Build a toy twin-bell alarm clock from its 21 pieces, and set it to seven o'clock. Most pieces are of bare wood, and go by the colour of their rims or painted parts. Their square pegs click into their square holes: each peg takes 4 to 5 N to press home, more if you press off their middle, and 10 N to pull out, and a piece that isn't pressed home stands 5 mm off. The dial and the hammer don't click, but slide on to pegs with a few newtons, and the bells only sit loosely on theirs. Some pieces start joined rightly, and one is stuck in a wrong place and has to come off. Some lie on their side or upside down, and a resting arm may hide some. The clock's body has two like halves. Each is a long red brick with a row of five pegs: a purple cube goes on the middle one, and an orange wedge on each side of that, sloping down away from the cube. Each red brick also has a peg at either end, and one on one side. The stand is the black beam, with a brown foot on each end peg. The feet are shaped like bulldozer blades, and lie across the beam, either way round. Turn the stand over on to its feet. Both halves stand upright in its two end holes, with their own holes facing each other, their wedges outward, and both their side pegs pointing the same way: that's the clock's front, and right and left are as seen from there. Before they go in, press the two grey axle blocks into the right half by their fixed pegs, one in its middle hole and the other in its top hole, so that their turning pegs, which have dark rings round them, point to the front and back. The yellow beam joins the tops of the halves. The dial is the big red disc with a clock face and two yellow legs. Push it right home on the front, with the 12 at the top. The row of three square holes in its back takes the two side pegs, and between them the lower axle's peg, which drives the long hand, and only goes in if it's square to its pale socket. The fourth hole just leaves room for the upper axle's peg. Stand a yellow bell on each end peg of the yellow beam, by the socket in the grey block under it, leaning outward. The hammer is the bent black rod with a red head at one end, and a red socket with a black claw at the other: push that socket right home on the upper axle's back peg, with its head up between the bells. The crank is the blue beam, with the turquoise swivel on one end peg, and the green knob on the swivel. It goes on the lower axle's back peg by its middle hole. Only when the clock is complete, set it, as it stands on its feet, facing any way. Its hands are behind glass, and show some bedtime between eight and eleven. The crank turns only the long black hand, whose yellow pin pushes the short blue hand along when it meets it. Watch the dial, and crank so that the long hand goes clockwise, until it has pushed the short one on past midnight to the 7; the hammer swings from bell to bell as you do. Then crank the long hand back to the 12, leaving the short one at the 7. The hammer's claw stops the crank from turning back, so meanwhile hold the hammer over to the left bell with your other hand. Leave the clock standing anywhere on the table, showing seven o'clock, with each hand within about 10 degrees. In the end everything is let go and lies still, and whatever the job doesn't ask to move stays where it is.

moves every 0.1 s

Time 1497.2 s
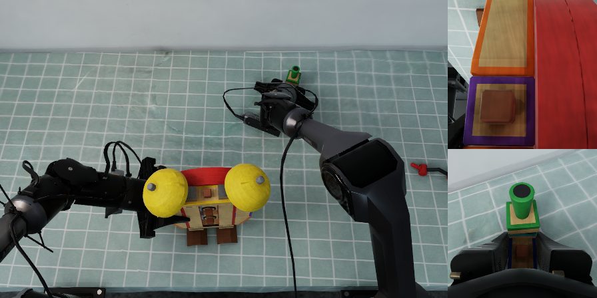C566 R545711384529571565591501459031 L485682303576564505495499600061

L499500501501499500460
hold
hold
hold
R500501498
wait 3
L500497503501498499490
L500493505502498498490
L499494508502496498490
L499494510501494498490
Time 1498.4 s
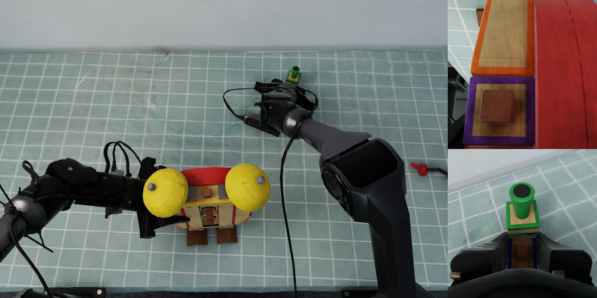C566 R545711384528570565591501459031 L485682303576564505495499600061

L497494515502491499490
L495494519502488499490
L494493523502486499490
L492493528502483499490
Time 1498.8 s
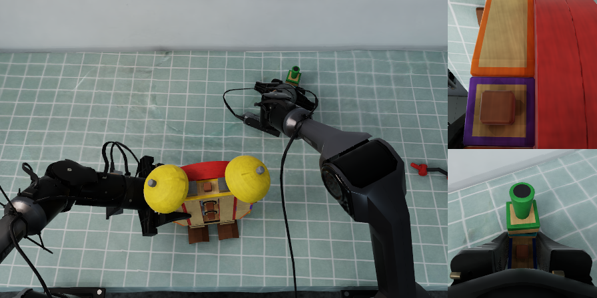C566 R545711384528570565591501459031 L485682305577564509488501599061

L490494531503482499490
L489493534503480499490
L488493536504479500490
L488493537503478500490
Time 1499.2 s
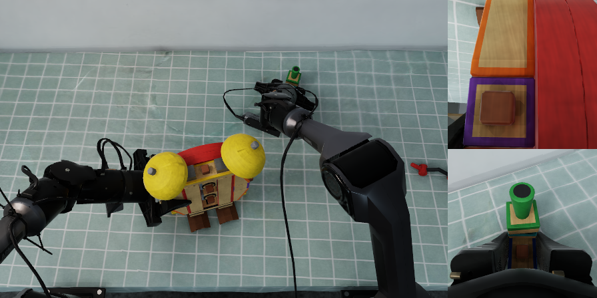C566 R545711384529570565591501459031 L484682312574563521472501596061

L489493537503478500490
L489492537503478500490
L489492537503479500490
L489492538503479500490
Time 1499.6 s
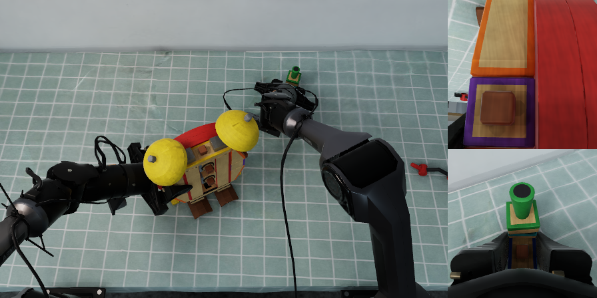C566 R545711384529571565591501459031 L483682319570563533456501590061

L489492538504479500490
L489492537504480500490
L489492531503484501490
L489492528503487501490
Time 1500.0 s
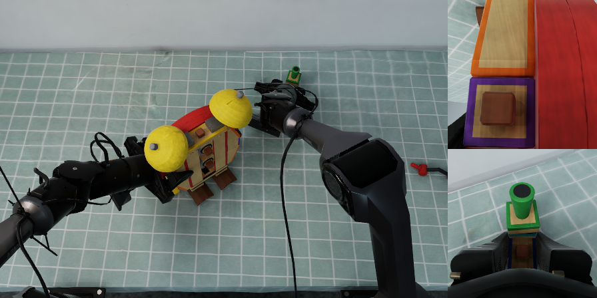C566 R545711384529571565591501459031 L482682325564563543444501583061

L490492526503488501490
L490492525503488501490
L490491526503487500490
L490491526503487500490
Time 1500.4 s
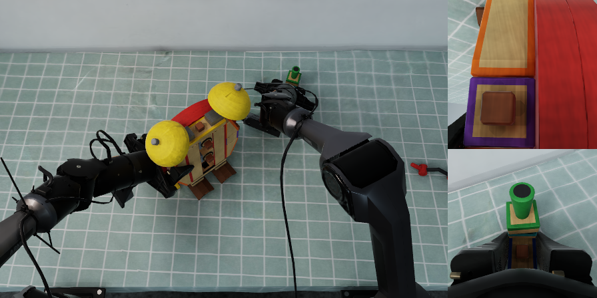C566 R545711384529571565591501459031 L482682327562564547439501579061

L489494523502488501490
L488497520502489502490
L488497518502491502490
L488497517502492502490
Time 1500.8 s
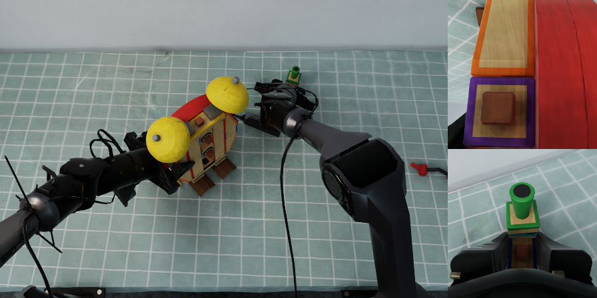C566 R545711384529571565591501459031 L482682329560564549436502577061

L488497516502493502490
L488497516502493502490
L488497516502493502490
L488497516502493502490
L488497516502493502490
L489497514502493502490
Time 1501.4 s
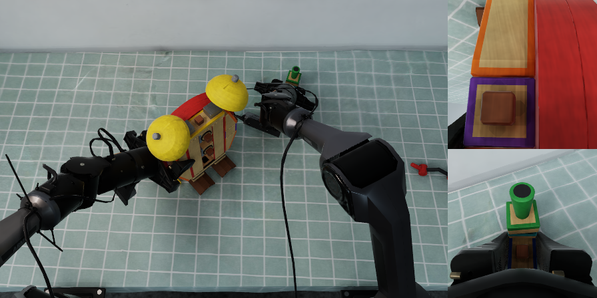C566 R545711384529571565591501459031 L482682330559564549435501576061

L489497513502494502490
L490497511502495501490
L492497509502496501490
L493497507502497501490
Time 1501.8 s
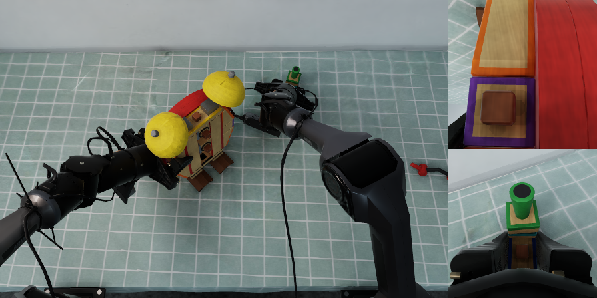C566 R545711384529571565591501459031 L481682331558564551433501574061

L494497507502497501490
L494497507502497501490
L493497507502497501490
L494497507502497501490
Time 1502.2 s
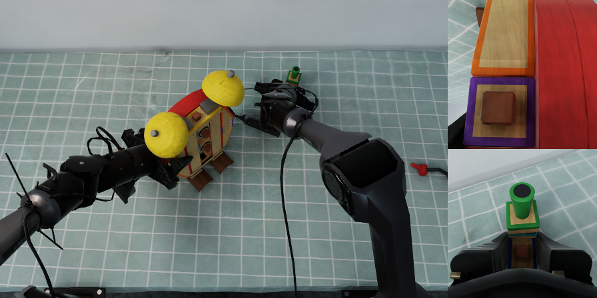C566 R545711384529571565591501459031 L481682331558564551433501574061

L494497506502497501490
L494497506502497501490
L494497506502498501490
L495497505502499502490
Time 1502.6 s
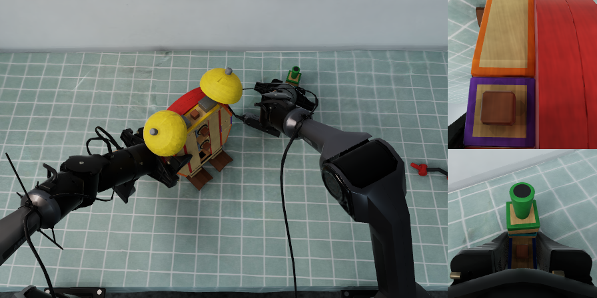C566 R545711384529571565591501459031 L480682332557564552431502573061

L495497504502499502490
L496497504
L496497504
L496497504
L496497504
L496497504
L496497504
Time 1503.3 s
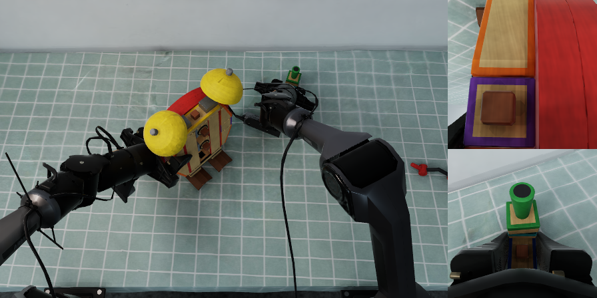C566 R545711384529571565591501459031 L480682332557564552432501573061

R500493500 L497498503
R500485500 L498498502
R505474496501503506490 L499499501501500500490
R511464494502506512490 L500500500
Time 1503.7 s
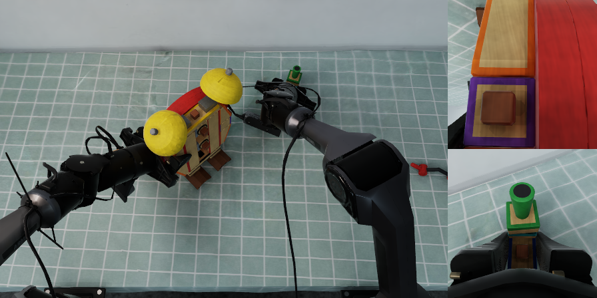C566 R546707382527572564590503457031 L480682332556564553432500573061

R515462486504511521490 L501500499
R516464481505514529490 L501500498499500499490
R508467474506516534490 L502500498
R500467470506517536490 L502500498
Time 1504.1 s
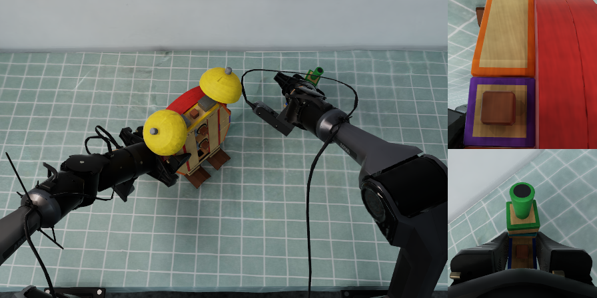C566 R550696374517576563577530444031 L480682333555564553431500572061

R491466466506518536490 L502500497
R485465464505517537490 L502500497
R480465461504517537490 L502500497
R476465459503516537490 L502500497
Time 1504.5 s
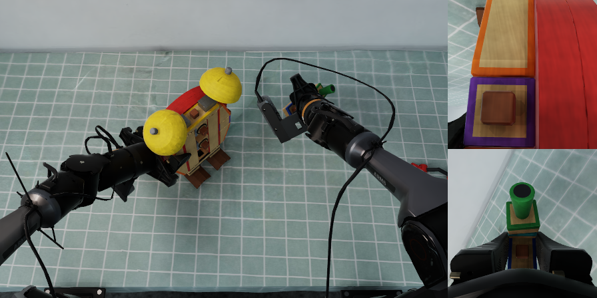C566 R547686361501576565547557433031 L480682333555564553431500572061

R473466458502516538490 L502500498
R472468458501516538490 L502500497
R472472458499516538490 L502500497
R472474458497516538490 L502500497
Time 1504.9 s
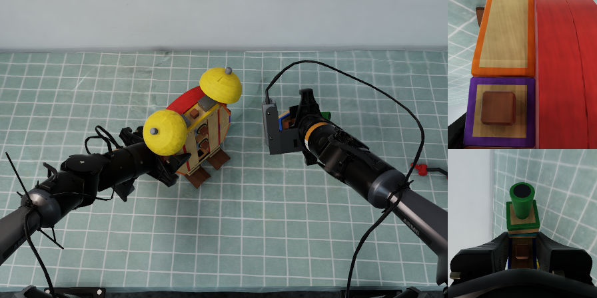C566 R539678345484573567509568427031 L480682333555564553431500572061

R472478460494516538490 L502500497
R472481462493515538490 L502500497
R470486467490515537490 L502500498
R468490470488516536490 L502500498
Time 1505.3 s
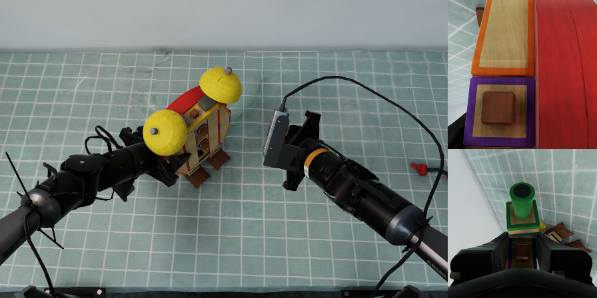C566 R530674332469570564470557423031 L480682333555564553431500572061

R465497476486516534490 L502500498
R462503480483517533490 L502500498
R458510487482516528490 L502500498
R455517491481514524490 L502500498
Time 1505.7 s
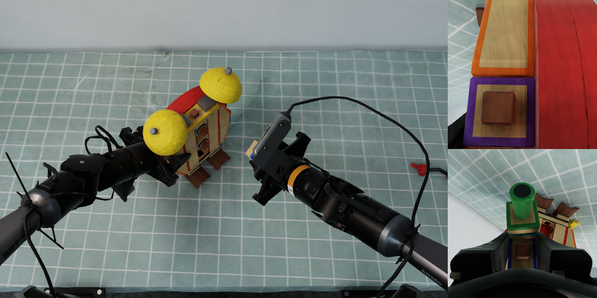C566 R519677325458570558440526425031 L480682333555564553431500572061

R455521496482512519490 L502500498
R454518499484511517490 L502500498
R458511506489508513490 L502500498
R462507511493505510490 L502500498
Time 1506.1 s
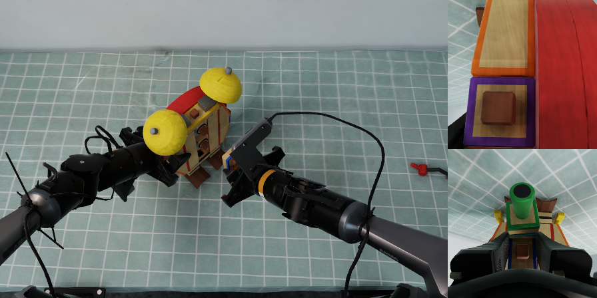C566 R506686324455574550428503431031 L480682333555564553431500572061

R471500513498502506490 L502500498
R478496513500500504490 L502500498
R485494509501499503490 L502500498
R490494506502498502490 L502500498
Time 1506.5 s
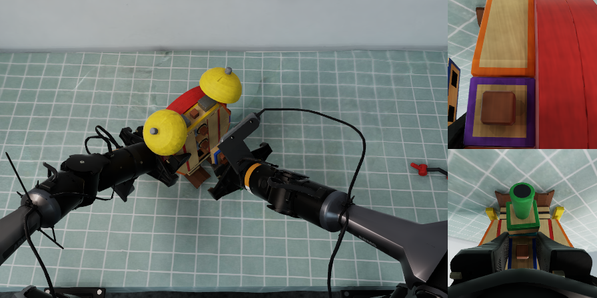C566 R501687326454574549426499432031 L480682333555564553431500572061

R493494504 L502500498
R493494504502499502490 L502500498
R493494504502499502490 L502500498
R493494504502499502490 L502500498
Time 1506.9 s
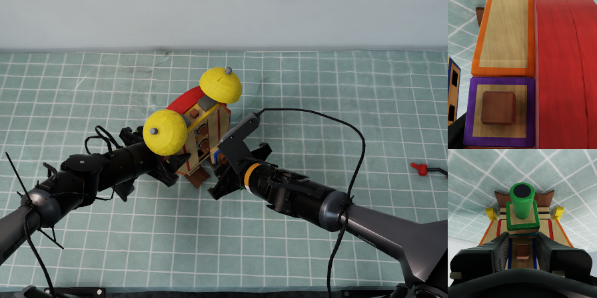C566 R501687326454574549426499432031 L480682333555564553431500572061

R493493504502499502490 L502500498
R493493504502499502490 L502500498
R493494504 L501500498
R494494504 L501500498
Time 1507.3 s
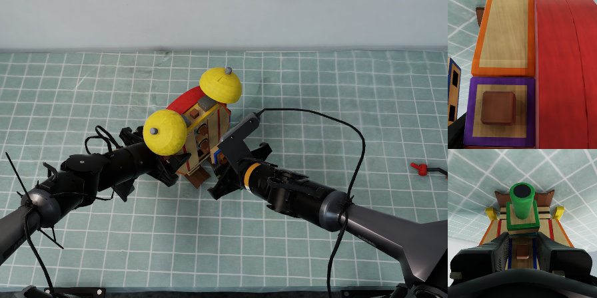C566 R501687327454574549426499432031 L480682333555564553431500572061

R494494504 L502500498
R494494504 L502500498
R493494504 L501500498
R493494504 L501500498
R493494504 L502500498
R493494504 L502500498
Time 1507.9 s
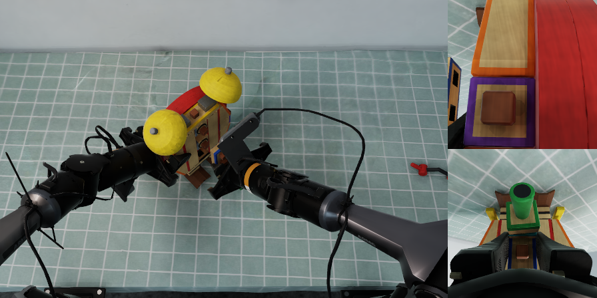C566 R501687327454574549426499432031 L480682333555564553431500572061

R494493504502499502490 L501500498
R495494503 L502500498
R495495502 L502500498
R495495502 L501500498
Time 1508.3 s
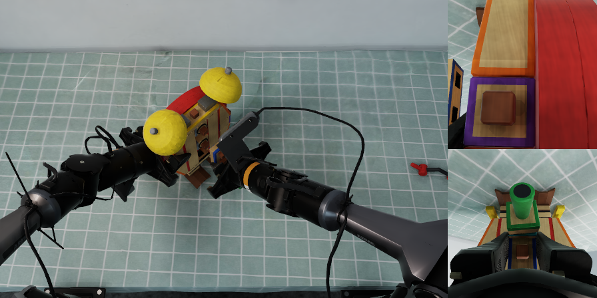C566 R501687327454574550426500432031 L480682333555564553431500572061

R495495502 L501500498
R495495502 L502500498
R495496502 L502500498
R496496502 L501500498
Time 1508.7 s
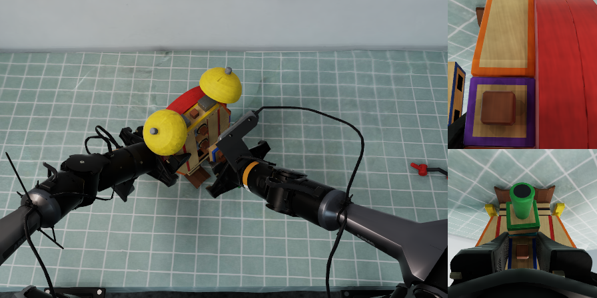C566 R500686327453573550427500432031 L480682333555564553431500572061

R498498501 L501500498
R498499501 L502500498
R498499501 L502500498
R498499500 L502500498
R498499500 L501500498
R499499501 L501500498
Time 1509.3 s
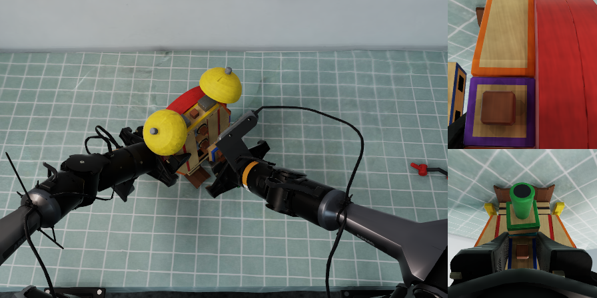C566 R500686328453573550427500432031 L480682333555564553431500572061

L501500498
R498499501 L502500498
R497499502500499501490 L502500498
R495498504 L501500498
R494498505 L501500498
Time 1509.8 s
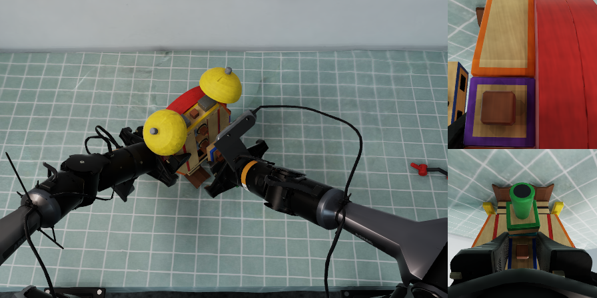C566 R499686328452573550427499431031 L480682333555564553431500572061

R495498506499499502490 L502500498
R496499507 L502500498
R495499508 L502500498
R495499507 L501500498
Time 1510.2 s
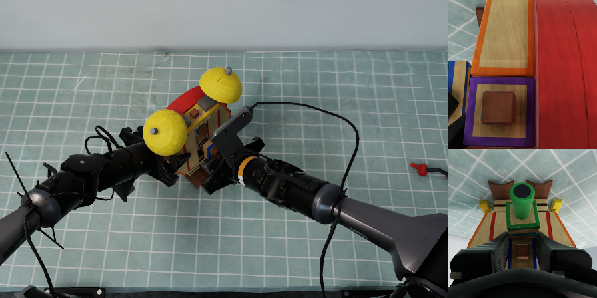C566 R497686329451573548428498431031 L480682333555564553431500572061

R497499506 L501500498
R500499504 L502500498
R501499503 L502500498
R501499503 L501500498
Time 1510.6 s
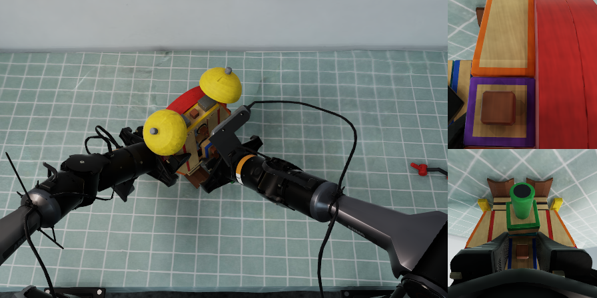C566 R497686329451573548428498430031 L480682333555564553431500572061

R501499503 L501500498
R501499503 L502500498
R500499502 L502500498
R500499502 L501500498
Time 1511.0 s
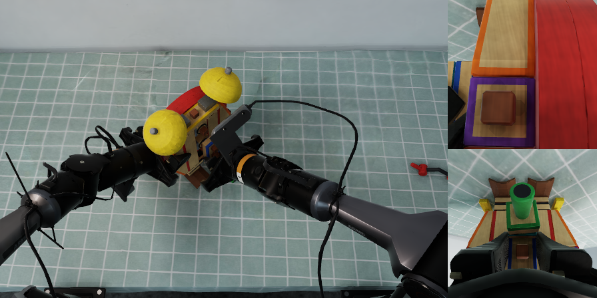C566 R497686330451573548428498431031 L480682333555564553431500572061

L501500498
L502500498
L502500498
L502500498
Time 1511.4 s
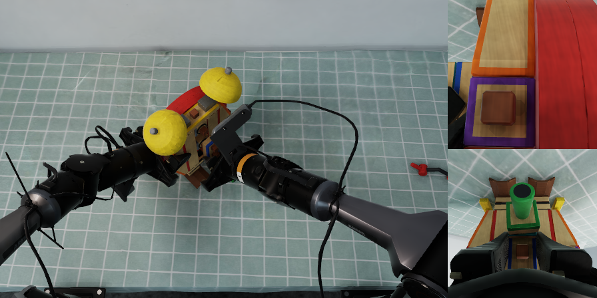C566 R497686330451572549428498431031 L480682333555564553431500572061

L502500498
L501500498
L501500498
L501500498
L501500498
L502500498
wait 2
L501500498
L501500498
hold
R499499499
R498499499
R497499499
R497500499
R498501499
R498501499
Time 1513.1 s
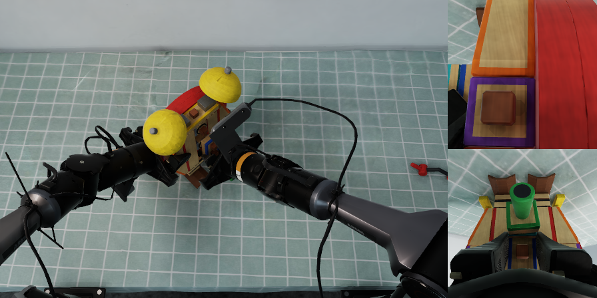C566 R497685331451572549428497431031 L480682333555564553431500572061

R497501500
R497500500
R496500501
R496500501
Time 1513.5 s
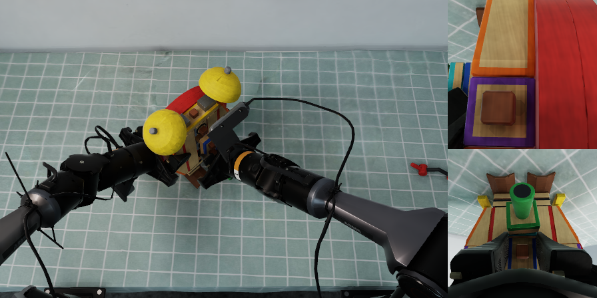C566 R496686332451572549428497431031 L480682333555564553431500572061

R497500501
hold
hold
hold
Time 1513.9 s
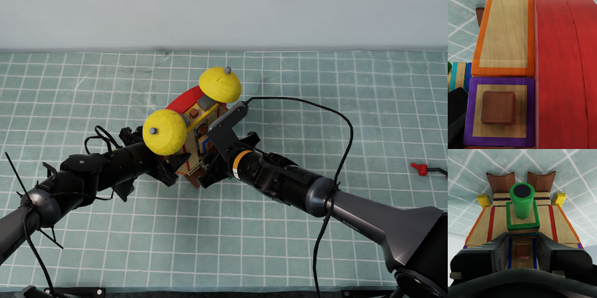C566 R495686332451572549428497431031 L480682333555564553431500572061

hold
hold
hold
hold
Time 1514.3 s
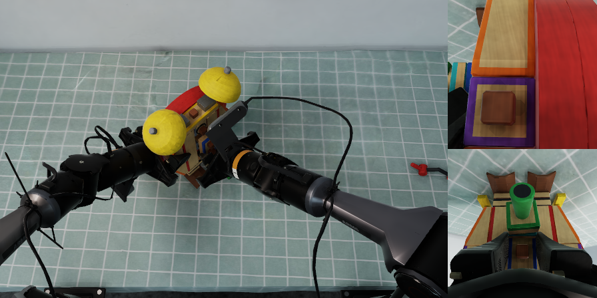C566 R495686332451572549428498431031 L480682333555564553431500572061

R496496504501499501490 L506501495500503499490
R493492509502499503490 L511501491499505498490
R490488511504499504490 L517501486498508498490
R489483511505499506490 L521501483498510497490
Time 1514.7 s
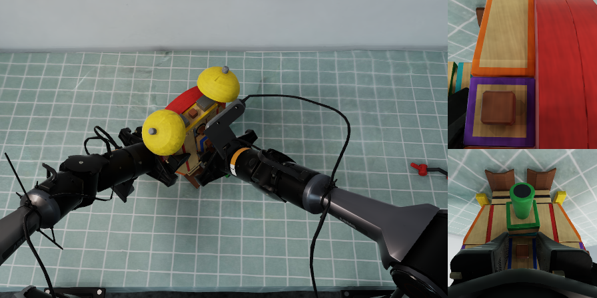C566 R494686333451572548428497430031 L479682333555564553430501572061

R487479511506499507490 L527502478497513496490
R484475513507499509490 L532502473497516496490
R485476513506499509490 L532502474497516496490
R485476512506499509490 L531502474497516496490
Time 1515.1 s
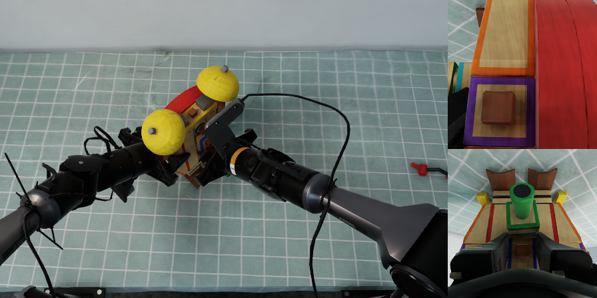C566 R494686333451573548429498430031 L479682333555564553430501571061

R485476512506499509490 L531502474497516496490
R485476512506499509490 L531502474497516496490
R489482509505500507490 L524501480498513497490
R492486507505500505490 L519501484499510498490
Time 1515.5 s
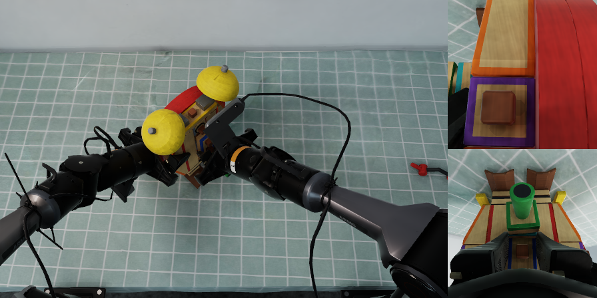C566 R494686333450573547429497430031 L479682333555564553430501571061

R494489506504500504490 L515501488499508498490
R496492505503500504490 L513501490499507499490
R496492505503500504490 L513501490499507499490
R497494504502501503490 L510501492500506499490
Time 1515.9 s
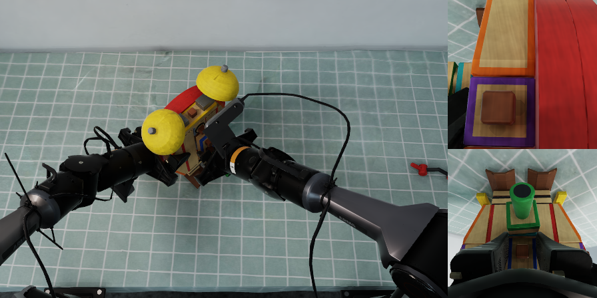C566 R494686333451573548429498429031 L479682333555564553430501571061

R498496503502501503490 L508501494500505499490
R500498502501501502490 L506501496500504500490
R501499501 L504500498500503500490
R502501500500501501490 L502500500501502501490
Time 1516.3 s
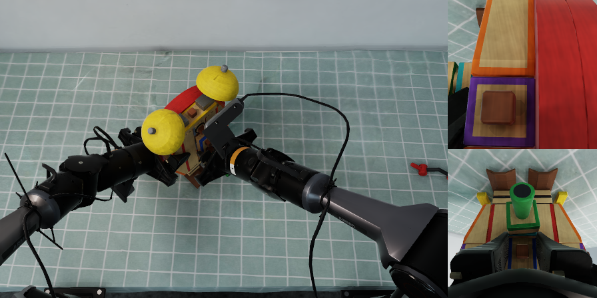C566 R494686333451573548429499429031 L479682333555564553430501571061

R503502500 L501500500500501501490
R503502500
R503502500
R503502500 L502500500
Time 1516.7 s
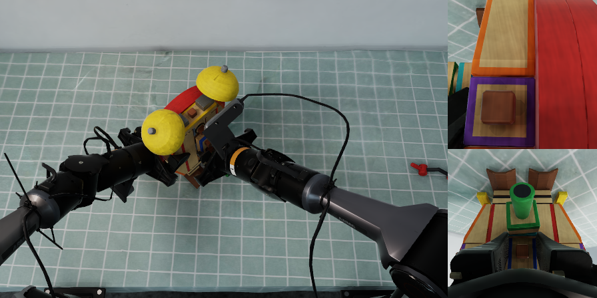C566 R494686333451572548429499429031 L479682333555564553430501571061

R503502500 L502500500
R503501500 L502500500
R503501500 L502500500
R503502500 L502500500
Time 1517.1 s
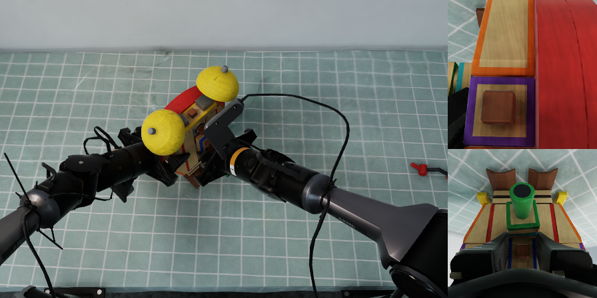C566 R494686333451572548429499429031 L479682333555564553430501571061

R503502500 L502500500
R503501501 L502500500
R503501500 L502500500
R503502500 L502500500
R503501500
R503501501
R503501501499501500516
